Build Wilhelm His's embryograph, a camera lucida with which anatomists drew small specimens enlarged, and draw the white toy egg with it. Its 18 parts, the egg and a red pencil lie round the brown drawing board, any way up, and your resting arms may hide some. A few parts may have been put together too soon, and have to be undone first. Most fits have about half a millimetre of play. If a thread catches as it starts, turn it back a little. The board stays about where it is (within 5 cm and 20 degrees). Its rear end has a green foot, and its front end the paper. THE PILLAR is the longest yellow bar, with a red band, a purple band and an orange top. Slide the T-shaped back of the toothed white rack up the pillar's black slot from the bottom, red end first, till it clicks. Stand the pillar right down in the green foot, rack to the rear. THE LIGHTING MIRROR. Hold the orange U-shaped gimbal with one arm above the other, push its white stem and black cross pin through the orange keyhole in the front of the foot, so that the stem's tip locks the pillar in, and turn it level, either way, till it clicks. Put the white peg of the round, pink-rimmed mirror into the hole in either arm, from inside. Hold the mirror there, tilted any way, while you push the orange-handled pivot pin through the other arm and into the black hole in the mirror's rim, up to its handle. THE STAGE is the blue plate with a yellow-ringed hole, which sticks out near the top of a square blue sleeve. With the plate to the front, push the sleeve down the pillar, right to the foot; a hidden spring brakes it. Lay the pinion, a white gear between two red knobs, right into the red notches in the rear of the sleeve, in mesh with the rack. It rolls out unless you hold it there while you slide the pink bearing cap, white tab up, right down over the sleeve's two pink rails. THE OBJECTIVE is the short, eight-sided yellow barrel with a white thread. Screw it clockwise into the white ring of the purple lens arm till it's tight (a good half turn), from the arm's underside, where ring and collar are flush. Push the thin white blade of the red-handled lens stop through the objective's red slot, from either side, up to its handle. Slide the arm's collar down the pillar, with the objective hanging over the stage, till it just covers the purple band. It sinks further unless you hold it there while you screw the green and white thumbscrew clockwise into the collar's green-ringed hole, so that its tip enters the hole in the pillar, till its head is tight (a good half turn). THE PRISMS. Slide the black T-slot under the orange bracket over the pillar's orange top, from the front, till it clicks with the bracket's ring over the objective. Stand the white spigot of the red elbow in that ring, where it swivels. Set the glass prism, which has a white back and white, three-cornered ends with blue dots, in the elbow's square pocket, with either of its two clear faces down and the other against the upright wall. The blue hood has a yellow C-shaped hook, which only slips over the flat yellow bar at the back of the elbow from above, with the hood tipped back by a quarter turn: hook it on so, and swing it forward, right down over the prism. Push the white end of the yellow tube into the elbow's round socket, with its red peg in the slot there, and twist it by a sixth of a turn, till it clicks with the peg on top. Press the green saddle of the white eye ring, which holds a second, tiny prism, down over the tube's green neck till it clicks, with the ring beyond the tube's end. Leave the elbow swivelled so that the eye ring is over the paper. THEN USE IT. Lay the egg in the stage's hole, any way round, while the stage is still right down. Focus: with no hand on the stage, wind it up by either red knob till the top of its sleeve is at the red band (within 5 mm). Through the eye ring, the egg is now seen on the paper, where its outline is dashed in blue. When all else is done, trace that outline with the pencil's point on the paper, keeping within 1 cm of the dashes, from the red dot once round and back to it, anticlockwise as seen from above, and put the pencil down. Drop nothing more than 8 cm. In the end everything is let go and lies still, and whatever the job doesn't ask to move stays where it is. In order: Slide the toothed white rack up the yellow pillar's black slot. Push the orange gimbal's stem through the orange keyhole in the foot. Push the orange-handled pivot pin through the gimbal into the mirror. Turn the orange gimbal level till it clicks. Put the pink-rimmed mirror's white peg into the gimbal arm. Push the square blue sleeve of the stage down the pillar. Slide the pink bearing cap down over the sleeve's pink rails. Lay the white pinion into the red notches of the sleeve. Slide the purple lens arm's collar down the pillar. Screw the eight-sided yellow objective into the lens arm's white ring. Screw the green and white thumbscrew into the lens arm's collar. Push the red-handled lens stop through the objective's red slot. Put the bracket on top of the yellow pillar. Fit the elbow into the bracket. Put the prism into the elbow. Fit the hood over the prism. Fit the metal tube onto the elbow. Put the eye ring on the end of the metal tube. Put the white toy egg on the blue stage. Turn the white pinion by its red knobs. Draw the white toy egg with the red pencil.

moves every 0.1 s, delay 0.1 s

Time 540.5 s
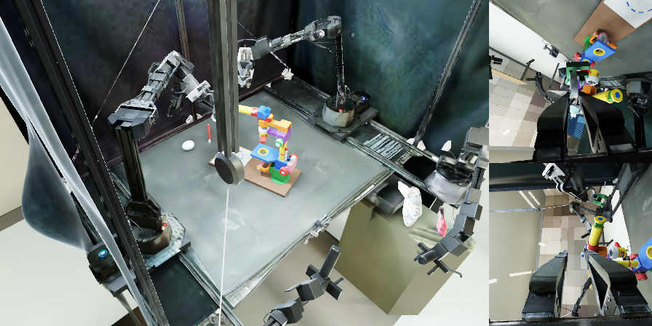C545 R497670529485492401498600492021 L481676490564568464511538592008

R498504498501497513500 L511494508480486491492
R497504499500498506500 L510495509479487491492
R497504499 L509495511479487491492
R497504499 L508495513479487491492
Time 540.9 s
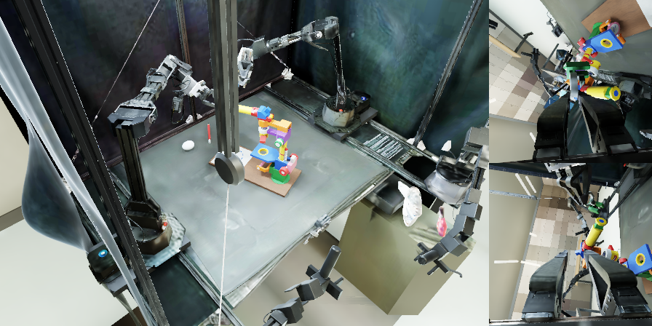C545 R497670529489492401485599494021 L484673492575555463500556583008

R497504499 L507495515479487491492
R497504499 L507495516479488490492
R498503499 L506494517478488490492
R499501499 L505494517478488491492
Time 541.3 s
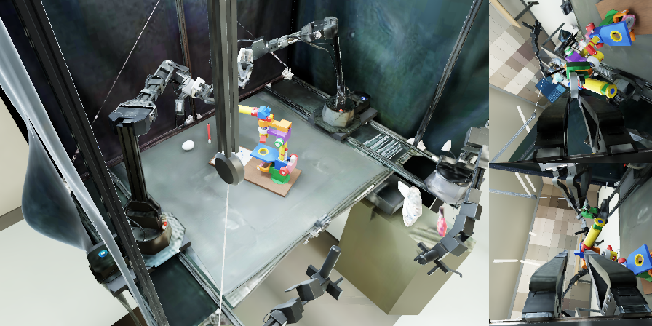C545 R497671529490492401484599494021 L486670496585540465494573568008

L503493518478489491492
L502494519478489490492
L500494521477489490492
L498494521477489490492
